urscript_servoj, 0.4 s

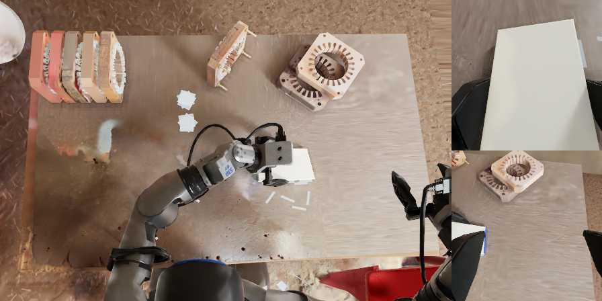R joints 38 -94 -95 12 45 74 64, 232 -367 244, 79 13 -60, 16 -99 -1, 82. L joints -85 6 -61 35 -42 38 -34, 286 -180 16, -2 -77 -63, -100 0 2, 76. Camera 146 -3 860, 20 -5 -98, -1 -100 5
servoj([0.6636, -1.6466, -1.6507, 0.2149, 0.7853, 1.2924, 1.1238]) # right
rq_move(0) # right
servoj([-1.4860, 0.0979, -1.0640, 0.6181, -0.7290, 0.6560, -0.5928]) # left
rq_move(17) # left

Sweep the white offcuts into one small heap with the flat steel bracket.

servoj([-1.4720, 0.1067, -1.1496, 0.5028, -0.6920, 0.6020, -0.7247]) # left
rq_move(64) # left
